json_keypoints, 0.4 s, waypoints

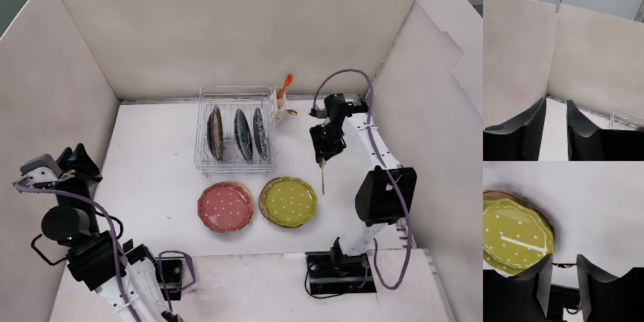R 325 -275 168, 20 10 -98, 22 -97 -6, 29. L 179 370 468, 90 33 30, 28 -94 18, 22. Camera -163 12 968, 52 -1 -86, -3 -100 -1
{"right": {"points": [301.6, -286.7, 285.3, 320.0, -250.9, 169.6, 330.6, -298.3, 166.9]}, "left": {"points": [71.3, 330.4, 432.7, 184.9, 349.6, 472.2, 172.9, 389.6, 464.5]}}

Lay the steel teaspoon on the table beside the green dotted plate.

{"right": {"points": [330.9, -298.1, 190.2, 294.9, -287.4, 75.8, 295.0, -307.4, 75.6]}, "left": {"points": [70.6, 332.1, 432.6, 184.4, 350.9, 471.9, 172.9, 390.3, 464.2]}}
